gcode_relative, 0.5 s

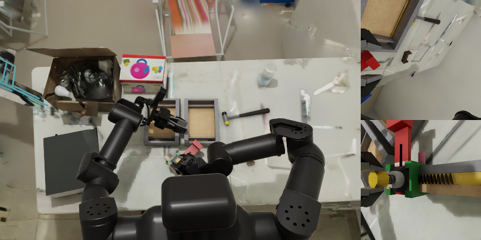R 268 41 133, 36 35 -87, -69 73 0, 26. L 409 15 152, -33 -90 -29, -78 9 62, 40. Camera 36 23 1308, 33 0 -94, -3 -100 -1

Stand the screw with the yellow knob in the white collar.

T1 G91 G1 X0.4 Y0.2 Z-3.3 A0.0 B0.0 C0.0 S18.9
T2 G91 G1 X0.0 Y0.0 Z0.0 A0.0 B0.0 C0.0 S40.2
